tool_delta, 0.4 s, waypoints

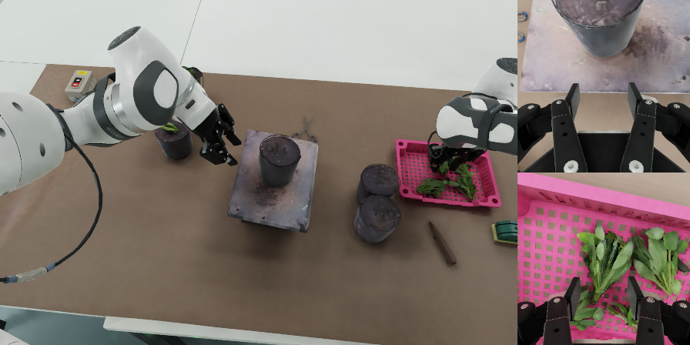R 493 829 557, 0 100 -1, 100 0 6, 50. L -62 693 511, 49 87 -7, -14 0 -99, 56. Camera 864, -1 84 55, 100 1 0

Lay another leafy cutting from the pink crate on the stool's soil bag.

R513496517500501500501 L500500500500500500501
